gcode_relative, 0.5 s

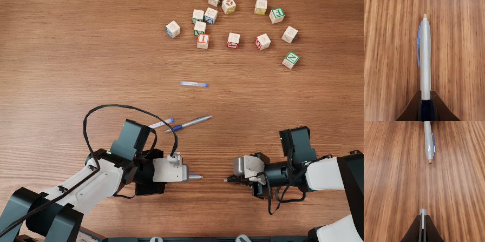R 169 -78 13, -1 83 -56, 100 -3 -6, 5. L 177 80 18, 0 -57 -82, -100 -1 1, 10. Camera 30 54 898, 32 -1 -95, -1 -100 0

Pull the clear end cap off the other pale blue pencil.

T1 G91 G1 X3.4 Y-14.1 Z-1.5 A-0.1 B-1.0 C-0.7 S1.1
T2 G91 G1 X0.3 Y0.4 Z-0.3 A0.2 B-0.1 C0.1 S7.8
